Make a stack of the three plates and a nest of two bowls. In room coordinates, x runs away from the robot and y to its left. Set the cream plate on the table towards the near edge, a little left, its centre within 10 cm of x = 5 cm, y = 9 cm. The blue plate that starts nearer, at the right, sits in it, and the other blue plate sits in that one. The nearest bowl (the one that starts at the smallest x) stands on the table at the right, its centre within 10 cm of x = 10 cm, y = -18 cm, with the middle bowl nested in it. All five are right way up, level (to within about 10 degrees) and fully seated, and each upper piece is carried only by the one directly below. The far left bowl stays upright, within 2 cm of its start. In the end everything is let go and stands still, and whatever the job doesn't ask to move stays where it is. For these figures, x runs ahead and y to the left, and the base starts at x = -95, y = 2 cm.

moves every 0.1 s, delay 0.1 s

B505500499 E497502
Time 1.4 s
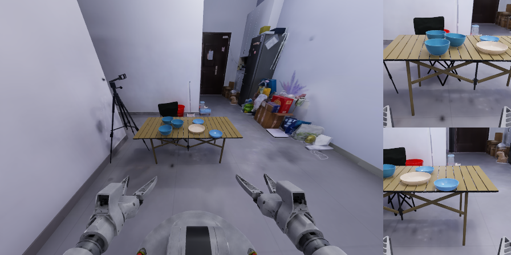C530 R569609331496534594600500504119e555563167 L446614328500535594600498500119e442560165 E500530

B510501499
B515501500
B519501500
B521502500
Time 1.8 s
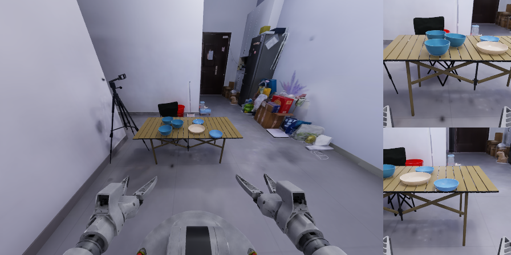C530 R567610331497534594600500503119e551563167 L444615329501535594600498499119e438560166 E500530

B521502500
B521502500
B521503500
B521503500
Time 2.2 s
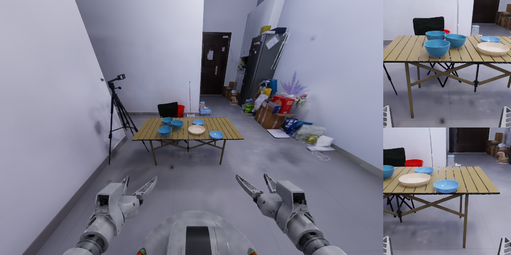C531 R569611332497534594600500503119e553564168 L446616330501535594600498500119e440561166 E500530

B522503500
B522503500
B522503500
B522503500
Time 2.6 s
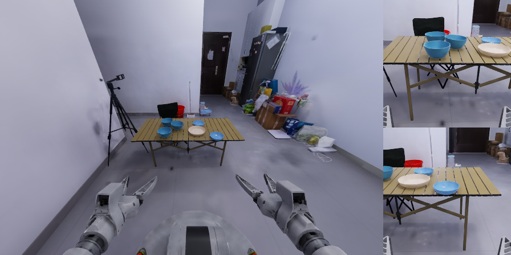C530 R567610333496534594600500504119e553564169 L444615330500535594600498500119e440561167 E500530

B521503500
B521503500
B521503500
B521503500
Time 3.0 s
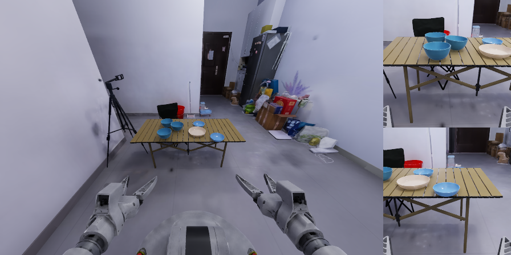C531 R568611332498534594600500502119e551565168 L446616330502535594600498499119e438562167 E500530

B522503500
B522503500
B522503500
B522503500
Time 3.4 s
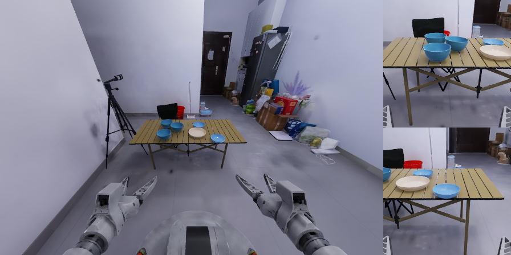C530 R569609335497534594600500503119e552562171 L446614333502535594600498499119e439560170 E500530

B521503500
B521503500
B521503500
B521503500
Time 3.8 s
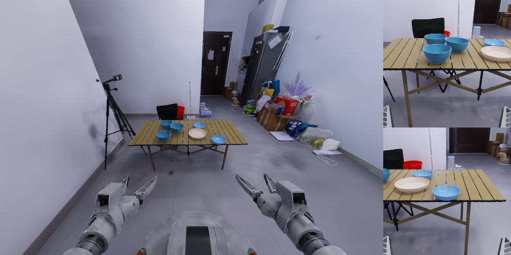C530 R569610330498534594600500502119e551564166 L446615329502535594600498498119e438561166 E500530

B522504500
B522504500
B522504500
B522503500
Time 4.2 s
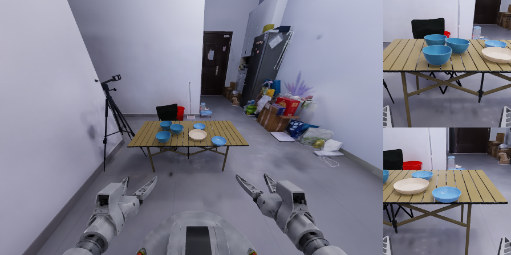C530 R563613332497534594600500503119e547566167 L440618329501535594600498499119e434564166 E500530

B521503500
B521503500
B521503500
B521503500
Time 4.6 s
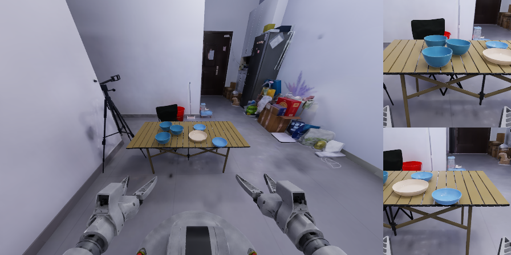C531 R567611330498534594600500502119e550565167 L444616329502535594600498499119e437562166 E500530

B522503500
B522503500
B522503500
B522503500
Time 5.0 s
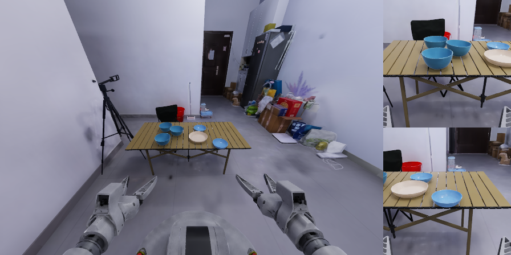C530 R565613331497534594600500503119e549567167 L442618329501535594600498499119e435564165 E500530

B521503500
B521503500
B521503500
B521503500
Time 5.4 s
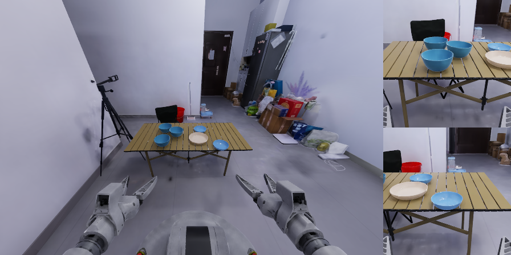C530 R568612332495534594600500505119e555565168 L445616328499535594600498502119e442562164 E500530

B521503500
B522503500
B522503500
B522504500
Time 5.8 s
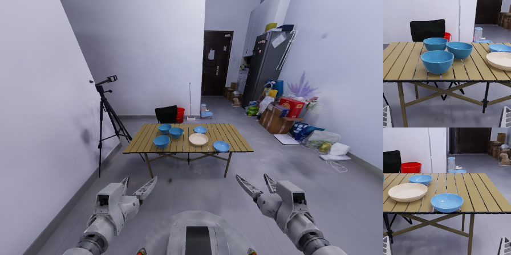C530 R566609332497534594600500503119e550563168 L443614330501535594600498500119e437560166 E500530

B522504500
B521504500
B521503500
B521503500
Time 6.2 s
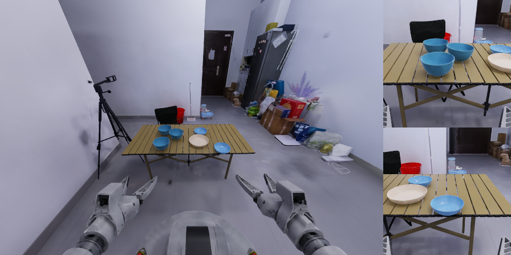C530 R567609332497534594600500503119e552562168 L445613329501535594600498500119e439559166 E500530

B521503500
B522503500
B522503500
B522503500
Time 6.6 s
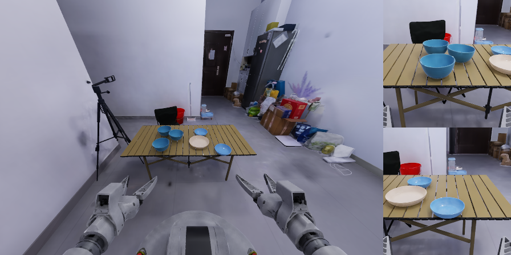C530 R567610332498534594600500502119e551563168 L444614330502535594600498499119e437560167 E500530

B522503500
B521503500
B521503500
B521503500
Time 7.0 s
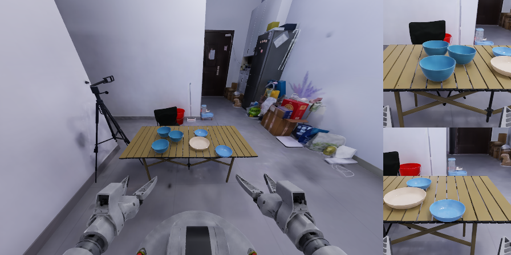C531 R569613331497534594600500503119e554567167 L447618328501535594600498500119e441564165 E500530

B521503500
B521503500
B522503500
B522503500
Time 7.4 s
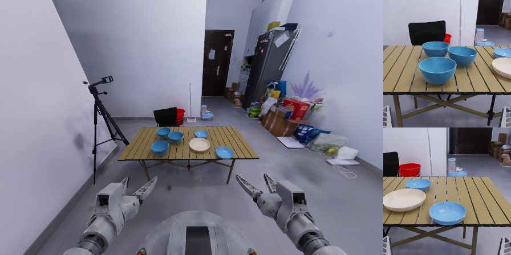C531 R568611331497534594600500503119e552565167 L445616329501535594600498499119e438562165 E500530

B522503500
B522503500
B521503500
B521504500
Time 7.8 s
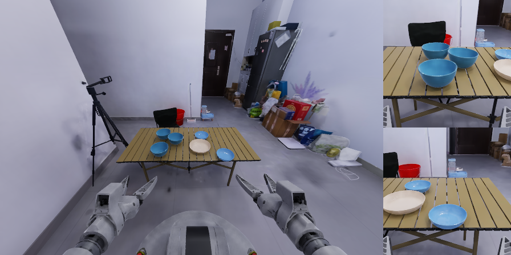C530 R567608331497534594600500503119e551561167 L445612329501535594600498499119e438558165 E500530

B521504500
B521504500
B522503500
B522503500
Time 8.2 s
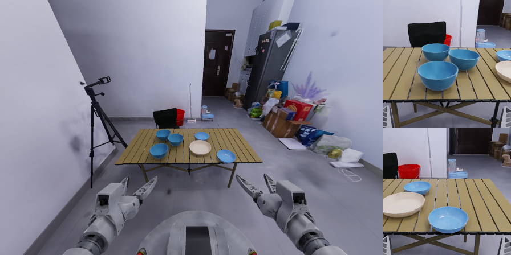C530 R568610332497534594600500503119e551564168 L445615330501535594600498499119e438561167 E500530

B522503500
B522503500
B521503500
B521503500
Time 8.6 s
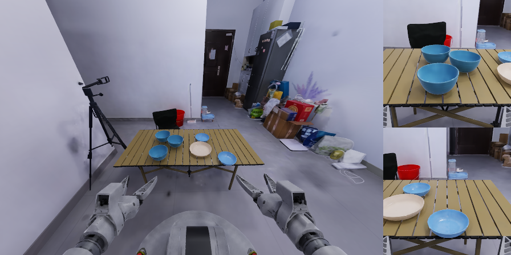C530 R568609333497534594600500504119e553563169 L445614330501535594600498500119e440560167 E500530

B521503500
B521503500
B522503500
B522503500
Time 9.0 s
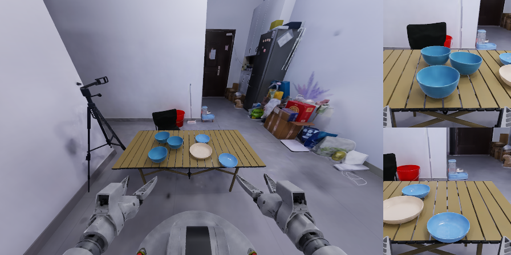C531 R568608332498534594600500502119e551561168 L445612330502535594600498499119e438558167 E500530

B522503500
B522503500
B521503500
B521503500
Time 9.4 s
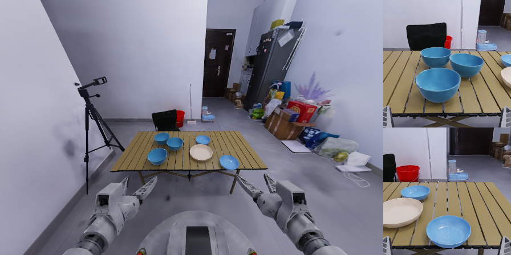C530 R569613328497534594600500503119e553567164 L446618326501535594600498500119e440564162 E500530

B521503500
B521503500
B517503500
B512503500
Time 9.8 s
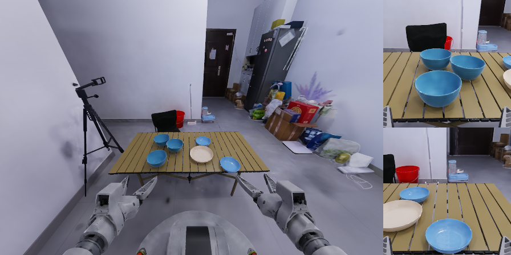C530 R568610333498534594600500502119e551564168 L445615331502535594600498499119e438561167 E500530

B507503500
hold
hold
hold
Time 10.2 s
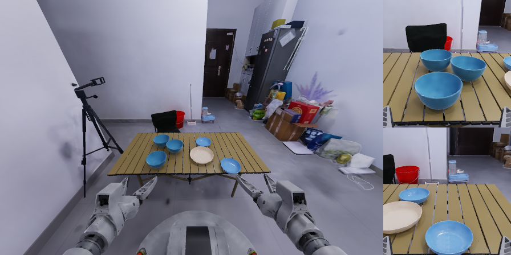C531 R566612331498534594600500502119e549568169 L443617330502535594600498499119e436562167 E500530

hold
R498504507499499501500
R496507514497498502500
R492511531495496505484
R488515544493495507484
R485516556492494508479
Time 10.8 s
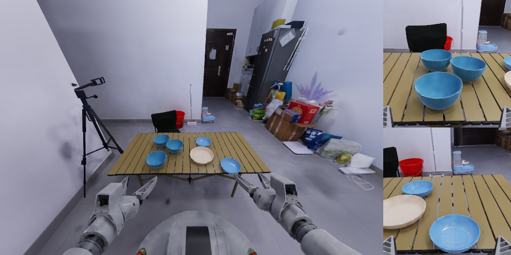C531 R564619340492542590600508506102e552584183 L443617330502535594600498499119e436562167 E500530

R483516563491493509487
R484516566492493509479
R485514566492493509487
R485516565491493509480
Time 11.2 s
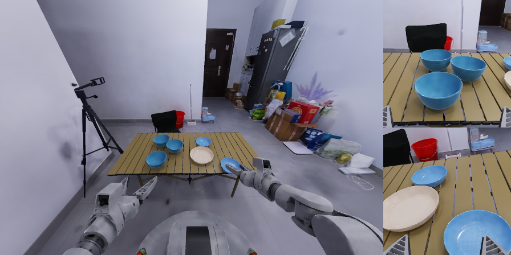C531 R557630363477553582597522513073e559608220 L443617330502535594600498499119e436562167 E500530

R485516565491493509487
R485516564491493509479
R489518563490494508486
R493516556491495506483
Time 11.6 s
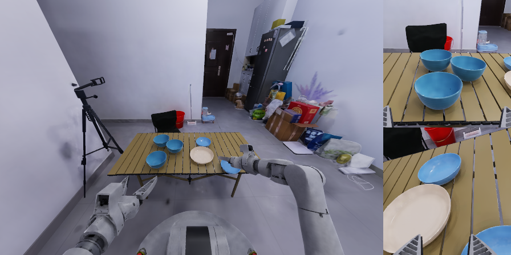C531 R549639387461560570591538518044e567610254 L443617330502535594600498499119e436562167 E500530

R494512551493495506491
R494505536496496504493
R500500523498499502500
R500499511e511494509
